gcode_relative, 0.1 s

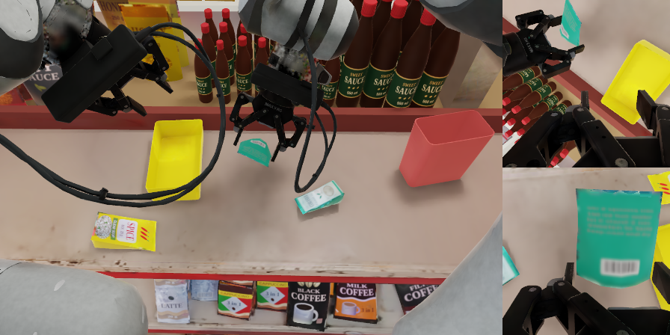R 406 22 130, -42 37 -83, 27 92 28, 77. L 346 176 322, 33 -37 -87, -41 78 -48, 50. Camera -106 3 716, 62 3 -78, 3 -100 -2

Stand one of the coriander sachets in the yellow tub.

T1 G91 G1 X-3.4 Y5.9 Z5.9 A-0.1 B2.9 C-2.5 S36.8
T2 G91 G1 X1.0 Y-5.2 Z-4.5 A-1.5 B1.2 C0.8 S50.2
